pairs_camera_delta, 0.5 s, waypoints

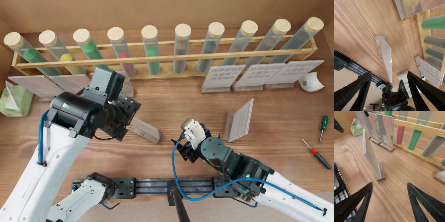R 51 78 625, -61 -36 70, 69 -67 26, 71. L -115 23 572, 22 10 97, 48 -88 -2, 72. Camera 786, 0 -31 -95

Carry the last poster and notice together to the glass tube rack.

R: position x=+113 y=-37 z=-58 rotation rx=-11.4 ry=+13.3 rz=+32.4 grip=+1 | L: position x=+11 y=-22 z=+3 rotation rx=-12.1 ry=-10.1 rz=+2.7 grip=+1
